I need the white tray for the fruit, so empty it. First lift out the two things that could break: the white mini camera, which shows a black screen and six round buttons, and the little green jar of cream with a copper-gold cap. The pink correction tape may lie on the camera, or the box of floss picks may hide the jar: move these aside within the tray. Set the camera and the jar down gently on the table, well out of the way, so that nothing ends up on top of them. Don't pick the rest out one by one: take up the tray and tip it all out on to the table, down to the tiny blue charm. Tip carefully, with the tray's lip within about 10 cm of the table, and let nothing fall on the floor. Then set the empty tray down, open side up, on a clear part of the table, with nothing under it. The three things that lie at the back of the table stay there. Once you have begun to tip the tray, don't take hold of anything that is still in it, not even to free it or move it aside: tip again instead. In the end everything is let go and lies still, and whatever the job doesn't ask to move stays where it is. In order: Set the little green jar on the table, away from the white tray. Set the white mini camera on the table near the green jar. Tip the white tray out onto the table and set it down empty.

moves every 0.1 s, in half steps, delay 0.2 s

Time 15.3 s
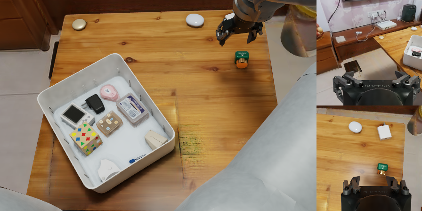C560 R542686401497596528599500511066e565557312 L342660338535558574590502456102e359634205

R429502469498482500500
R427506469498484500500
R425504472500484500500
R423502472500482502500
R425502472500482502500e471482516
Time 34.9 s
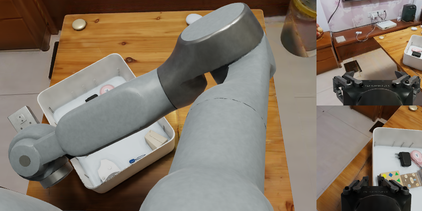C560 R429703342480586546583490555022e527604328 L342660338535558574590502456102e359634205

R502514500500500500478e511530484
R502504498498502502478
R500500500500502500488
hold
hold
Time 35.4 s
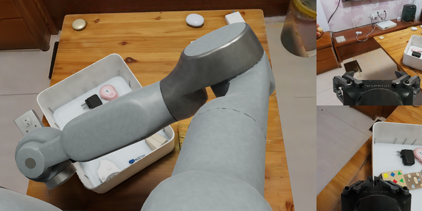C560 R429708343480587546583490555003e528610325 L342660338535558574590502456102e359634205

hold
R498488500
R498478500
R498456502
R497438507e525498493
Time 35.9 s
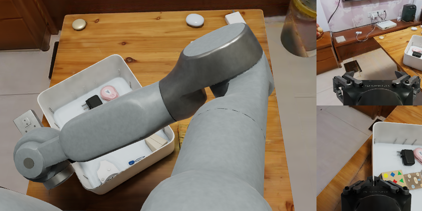C560 R429707343481587546583490554003e528610325 L342660338535558574590502456102e359634205

R496452511e521506492
R493480505
R498496500
R498494502
R499494504
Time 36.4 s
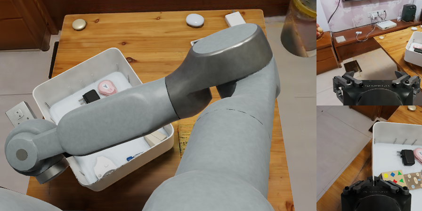C560 R429700343481587546583490554003e531609324 L342660338535558574590502456102e359634205

R499494504
R499494504
R499494504
R499494504
R497494505
R499496504
R499496504
R499496504
R484466511492502514498
R469434518487504527498
R459418532488510531498
R457424533485514529498e528510484
R454428535485516529498e519522482
R455434539485518529498
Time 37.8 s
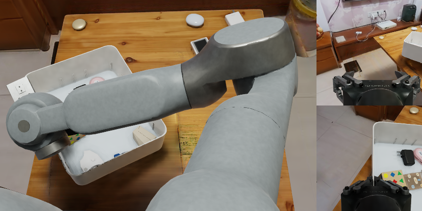C560 R422688346468586539586509551003e536607323 L342660338535558574590502456102e359634205

R457438543487518529498
R460440546487518529498
R465444550489518529498
R467446551490520531498e503526485
R473450548490520531498e506532480
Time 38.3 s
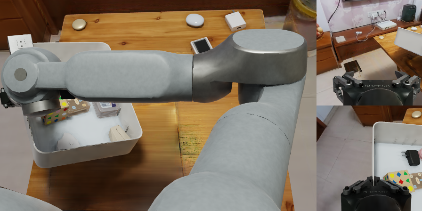C560 R411672356452580535586537535003e539610321 L342660338535558574590502456102e359634205

R474452546490520531498
R483456546492518530498
R486458545494518532498
R494464542494520532498
R497466537494518532498
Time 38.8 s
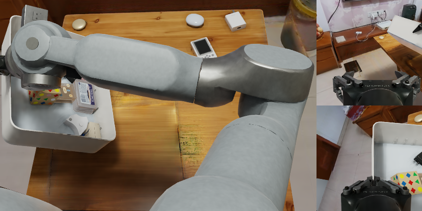C560 R406659369438569539578560517003e541616317 L342660338535558574590502456102e359634205

R505470534494516534498
R510474533496516533498e520542455
R521480526496516533498e524546446
R525480522497514535498
R538482515499512535498
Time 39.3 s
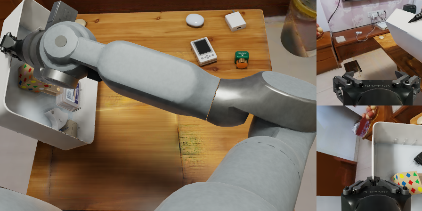C560 R407652378428551547560580504003e546624308 L342660338535558574590502456102e359634205

R545482510501510536498
R557488501499506537498
R567490497499502537498
R551494500501500524498
R549500503500502522498e521516449
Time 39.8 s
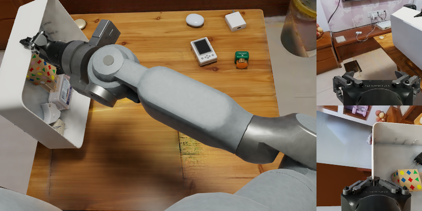C560 R419649381419527552532595500003e556630293 L342660338535558574590502456102e359634205

R555494497500500531498e519518441
R563498500500502531498
R564500504499502529498
R562492502499502529498
R564490502499502529498
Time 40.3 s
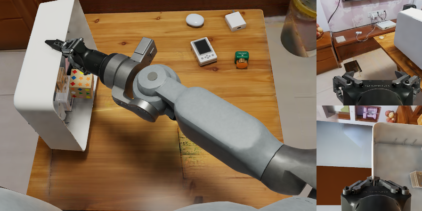C560 R433649380415508552510599501003e563633279 L342660338535558574590502456102e359634205

R562492502499502529498
R562496502499502529498e500514467
R557494501499502529498e495516473
R549494503499502529498
R529492502500502520498
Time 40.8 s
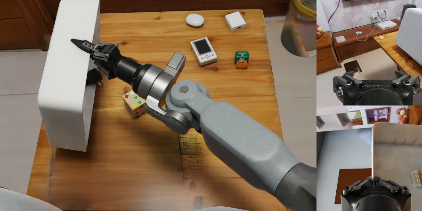C560 R448648380415488552487599501003e565634272 L342660338535558574590502456102e359634205

R519484504500502520498
R517470503501500526498
R515470503499502529498
R511478502499502529498
R510486498501500524498e488506512
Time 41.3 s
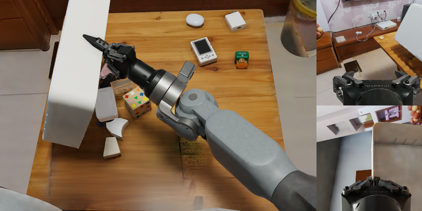C560 R454645380419472552468595502003e563636270 L342660338535558574590502456102e359634205

R512496500499500516498e497498515
R515502501498500513498
R515498501498502513498
R513498502498502513498
R508498498500500510498e498498511
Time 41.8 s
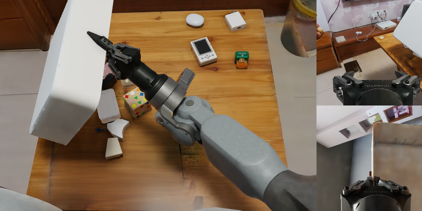C560 R457643380425460552454589502003e561638272 L342660338535558574590502456102e359634205

R506500501e502494510
hold
R504496501
R504494499
R504494499
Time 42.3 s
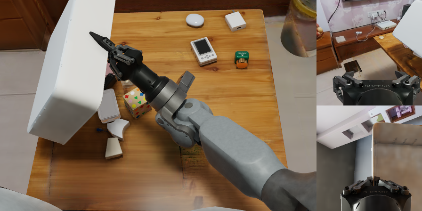C560 R458643380426457552451587502003e560638273 L342660338535558574590502456102e359634205

R502494500
R502494500
R502494500
R502494500
R502494500
R500496500
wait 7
R469472500499500484498
R437444502498500468498
R431414491502498467498
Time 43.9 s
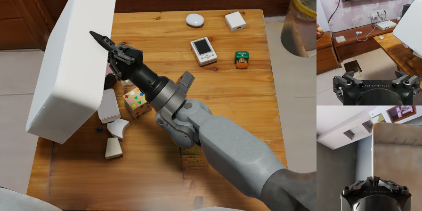C560 R457643380426459553452588501003e561637273 L342660338535558574590502456102e359634205

R437410488504498467498
R450436483501498465498
R462452481502498467498
R475474476501498465498e521474502
R485486474501498465498e520476500
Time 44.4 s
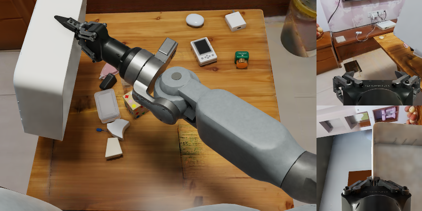C560 R442629379417486553483599500003e569628275 L342660338535558574590502456102e359634205

R497490474501500465498
R505490475503500463498
R517488470503500463498
R522486469501500465498
R531492470501498465498
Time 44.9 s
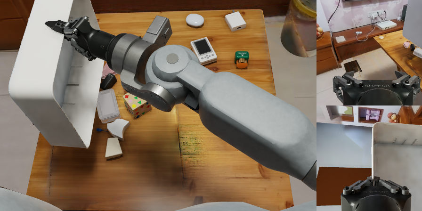C560 R441628373416515553516599499003e575620276 L342660338535558574590502456102e359634205

R539494472501498463498
R550502476501500463498
R552504476503500463498e520468486
R559516476501502463498e517474484
R563520479501502465498
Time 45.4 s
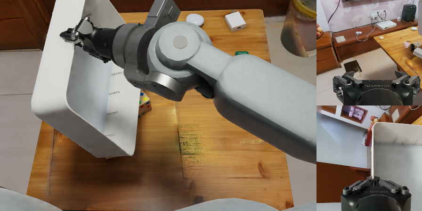C560 R450630365425542551548588498003e582609276 L342660338535558574590502456102e359634205

R566530483501500465498
R565534487502500467498
R547528493501502475498
R544534494500502478498
R547548493499500476498
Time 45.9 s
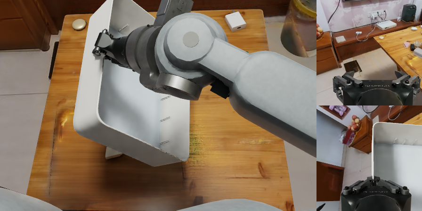C560 R465637360441562551572570498003e586602272 L342660338535558574590502456102e359634205

R554552494499502474498
R550554494499502476498
R548556495499500476498e500512488
R550564494499502476498e498516488
R533540500499502486498
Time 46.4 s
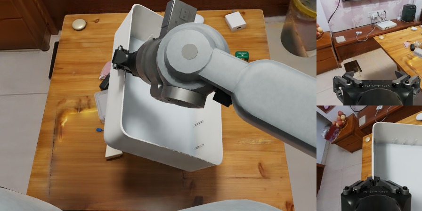C560 R476648358455573551585553498003e587600271 L342660338535558574590502456102e359634205

R530542498497502486498
R541556500500502480498
R546570497499502476498
R529544494497502486498
R528544497497502486498
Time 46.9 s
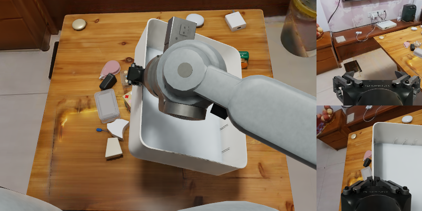C560 R484661358468579551592539498003e586603269 L342660338535558574590502456102e359634205

R537558501500502482498
R542574496498502478498
R527548495497502486498e491522496
R526546499499502484498e489528498
R533556504500502480498
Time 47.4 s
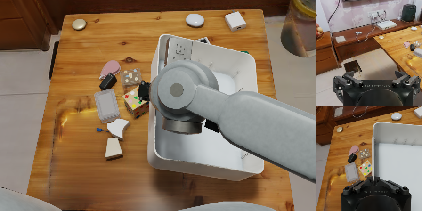C560 R491674356479584550597526497003e585606270 L342660338535558574590502456102e359634205

R538572499497502476498
R528548497499502484498
R524548497499502484498
R529560501500500478498
R530570496497500476498
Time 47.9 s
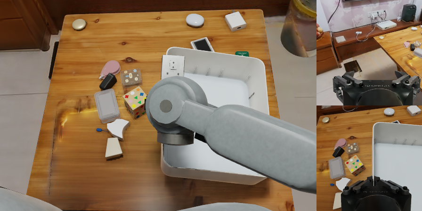C560 R496686357491586550599512497003e581612272 L342660338535558574590502456102e359634205

R522544496499502484498e482526503
R518536499500502488498e484524501
R519538502499502486498
R520538500499502486498
R516532499500502488498
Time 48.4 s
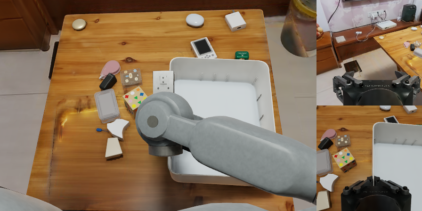C560 R500698356503587550600498497003e577619274 L342660338535558574590502456102e359634205

R516526499500502490498
R514516499501502494498
R512512500
R513514502
R511516502
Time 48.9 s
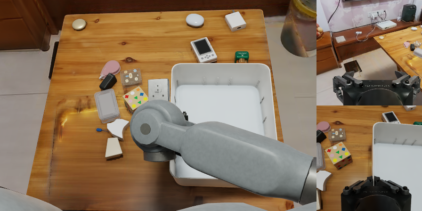C560 R501704356509587549600492497003e574622276 L342660338535558574590502456102e359634205

R512514500
R510514500
R510514500
R510510500
R508508498
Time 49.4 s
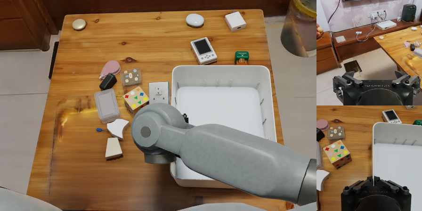C560 R502706356509586549600491497003e574623275 L342660338535558574590502456102e359634205

R507506497
R507506497
R507506497
R507506497
R507506497
R507506497
R506504497
R504504497
R502504498
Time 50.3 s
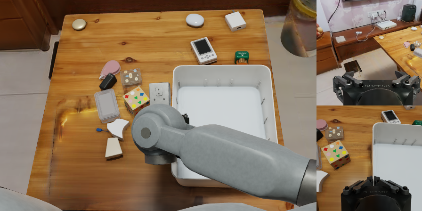C560 R502707357510586550600491496003e573623275 L342660338535558574590502456102e359634205

R502502498
R502502498
R501502496
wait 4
R500502498500500498533
R500502498500500500533
R498498502500500500525
R501496504500500500508
R499496506
R499494506
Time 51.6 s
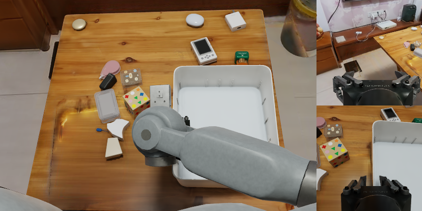C560 R503708355510587549599490496033e574623275 L342660338535558574590502456102e359634205

R500494508
R500494508
R501450504
R500408502
R502382508
R507382505
R519384502
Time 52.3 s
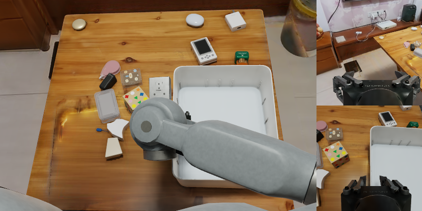C560 R503698354511587548599490496034e576620275 L342660338535558574590502456102e359634205

R527386503
R518428507
R506468511
R499492504
R499494504
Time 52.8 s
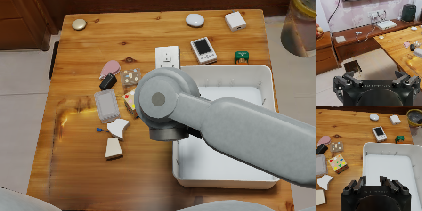C560 R508677353510587549599491496034e581611274 L342660338535558574590502456102e359634205

R499494504
R499494504
R499494504
R499494506
R499494506
R501496504
R501496504
R501496504
R501496504
R501496504
R501496504
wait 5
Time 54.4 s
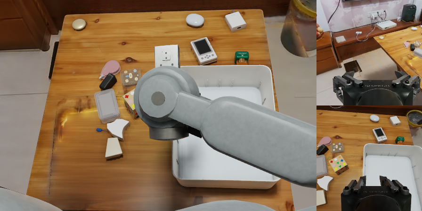C560 R508676354510586549599490496034e581611274 L342660338535558574590502456102e359634205

hold
hold
hold
hold
hold
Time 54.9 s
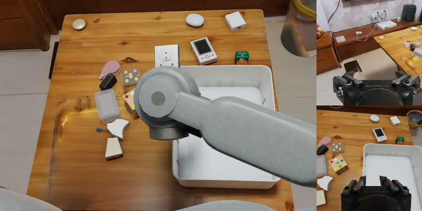C560 R508676354510586549599490496034e581611274 L342660338535558574590502456102e359634205

hold
hold
hold
hold
hold
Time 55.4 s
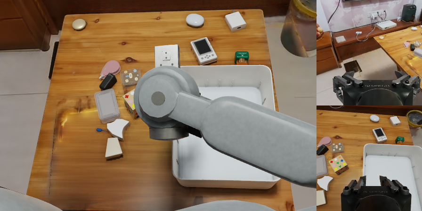C560 R508676354510586549599490496034e581611274 L342660338535558574590502456102e359634205

done
